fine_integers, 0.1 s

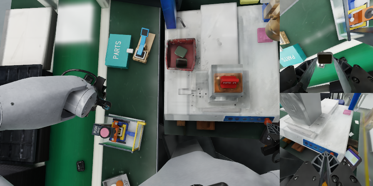R 44 -293 20, 68 3 -73, 5 -100 0, 0. L 333 230 74, 18 7 -98, -68 73 -7, 43. Camera 136 -40 829, 20 15 -97, -31 -93 -21
4414,-29286,1972,-29049,-682,-11424,0,33290,22984,7401,-10981,27398,-74,4250

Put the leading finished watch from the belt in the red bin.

1560,-30359,351,-29483,527,-11221,0,36152,16545,7576,-9398,27825,-416,0
